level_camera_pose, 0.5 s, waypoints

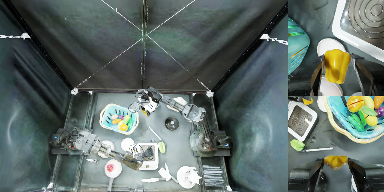R 42 1067 385, -5 94 -34, -55 26 79, 47. L -39 1167 152, -9 86 51, 32 50 -80, 46. Camera 1242, 2 90 44, 100 -3 0
R510767346495594466445526579047 L490792288491586551532550420046

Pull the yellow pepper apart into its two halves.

R517774379493598480526521594002 L481793296496590544591522465001
